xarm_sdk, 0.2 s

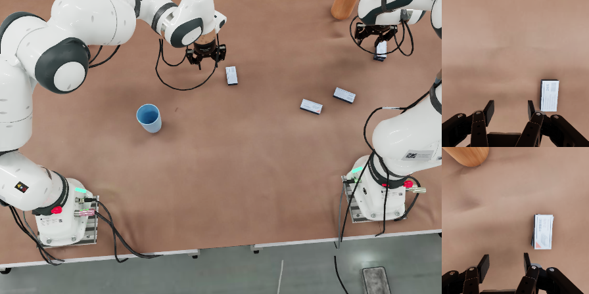R 488 -594 87, -1 -2 -100, -20 -98 3, 58. L 446 8 80, -3 -4 -100, 4 -100 4, 58. Camera -277 4 1184, 34 -2 -94, -8 -100 -1
right.set_servo_cartesian([488.0, -593.6, 86.7, 178.4, 0.5, -11.4])
right.set_gripper_position(552)
left.set_servo_cartesian([445.6, 7.9, 80.0, 177.5, 1.6, 2.0])
left.set_gripper_position(555)

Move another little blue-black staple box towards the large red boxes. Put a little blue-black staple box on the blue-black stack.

right.set_servo_cartesian([497.0, -631.6, 70.9, 180.0, 0.0, -12.3])
right.set_gripper_position(550)
left.set_servo_cartesian([449.6, -31.7, 58.5, 180.3, 0.1, 3.0])
left.set_gripper_position(549)
